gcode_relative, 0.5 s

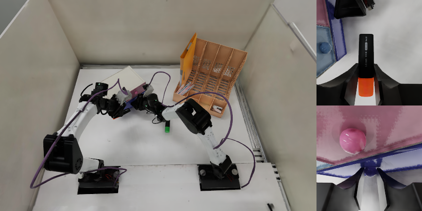R 417 147 50, 63 73 -27, 50 -64 -58, 20. L 297 205 144, 33 -52 -79, -84 -54 1, 27. Camera -171 22 969, 52 -2 -85, -2 -100 1

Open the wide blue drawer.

T1 G91 G1 X-42.7 Y-34.5 Z-0.9 A0.3 B-0.3 C0.0 S0.4
T2 G91 G1 X9.5 Y-19.4 Z5.1 A2.5 B1.2 C-1.6 S0.0
